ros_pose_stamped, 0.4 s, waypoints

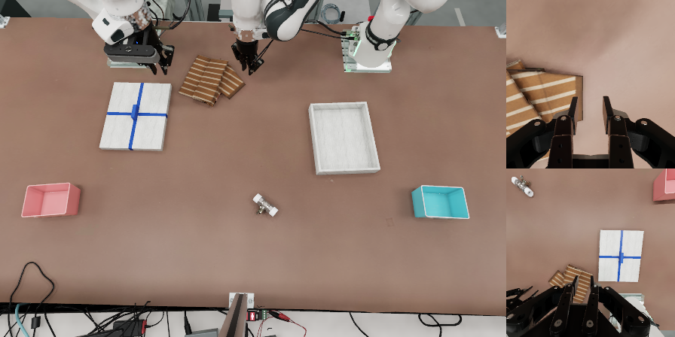R 309 -263 281, 0 0 -100, -2 -100 0, 29. L 161 -1 108, 1 -1 -100, 64 77 0, 30. Camera 837 30 933, -31 0 -95, -2 100 0
right_pose: {position: {x: 0.3087, y: -0.2628, z: 0.2812}, orientation: {x: -1.000, y: 0.009, z: 0.001, w: 0.001}}
right_gripper: {position: 0.0294}
left_pose: {position: {x: 0.1608, y: -0.0009, z: 0.1080}, orientation: {x: 0.340, y: 0.941, z: -0.003, w: 0.006}}
left_gripper: {position: 0.0301}

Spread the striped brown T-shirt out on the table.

right_gripper: {position: 0.0298}
left_pose: {position: {x: 0.1582, y: -0.0305, z: 0.0262}, orientation: {x: 0.348, y: 0.937, z: -0.001, w: 0.000}}
left_gripper: {position: 0.0298}
